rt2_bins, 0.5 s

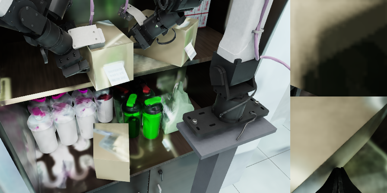R 336 -188 517, 48 59 -65, 77 -64 -1, 0. L 322 -48 513, 52 -50 -70, -81 -4 -58, 85. Camera -287 29 830, 72 -33 -61, -40 -92 3

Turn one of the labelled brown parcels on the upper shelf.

0 119 129 131 136 137 133 255 117 132 133 111 126 114 15
